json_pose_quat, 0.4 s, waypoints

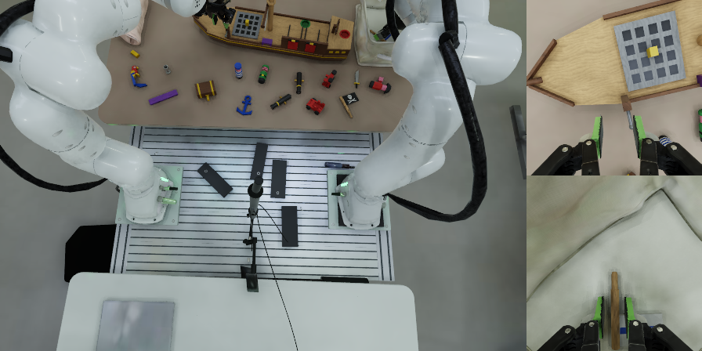R 598 -473 30, 27 27 -92, 74 -67 1, 26. L 535 134 139, 24 -10 -97, -36 -93 0, 38. Camera -240 -26 1003, 25 0 -97, 3 -100 1
{"right": {"position": [0.598, -0.473, 0.030], "rotation": [0.072, -0.897, -0.398, -0.180], "gripper": 0.026}, "left": {"position": [0.535, 0.134, 0.139], "rotation": [0.026, 0.975, -0.184, 0.126], "gripper": 0.038}}

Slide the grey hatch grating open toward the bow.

{"right": {"position": [0.580, -0.476, 0.091], "rotation": [0.072, -0.904, -0.385, -0.169], "gripper": 0.025}, "left": {"position": [0.590, 0.060, 0.141], "rotation": [0.001, 0.997, -0.079, 0.002], "gripper": 0.036}}
